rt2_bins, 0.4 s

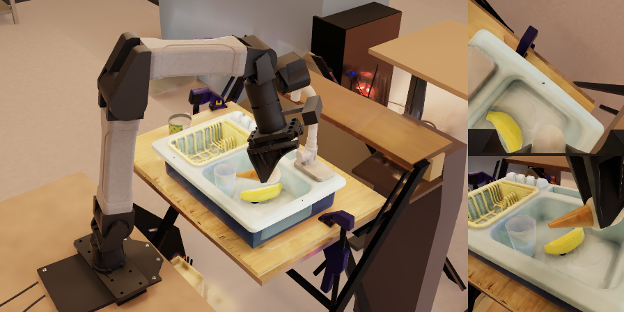R 314 -100 138, 11 -35 -93, -77 -62 15, 37. Camera -317 -825 826, 50 66 -56, 80 -61 0

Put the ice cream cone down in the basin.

0 125 129 79 128 131 128 255
